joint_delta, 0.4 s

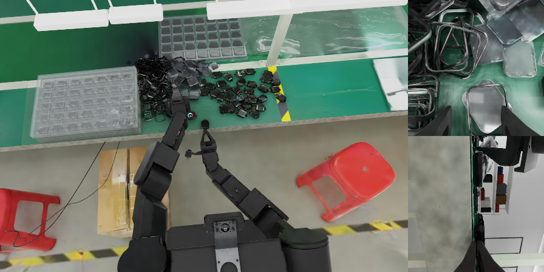R joints -19 1 43 -67 76 -10 34, 532 8 3, 100 8 0, 0 -1 100, 2. L joints 53 -2 -42 42 34 30 -49, 686 123 15, 61 7 -79, 9 -100 -2, 43. Camera 36 41 1165, 38 -2 -92, -9 -100 -2

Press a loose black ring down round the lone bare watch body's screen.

R497506511498491501507498 L507511506484507494501501
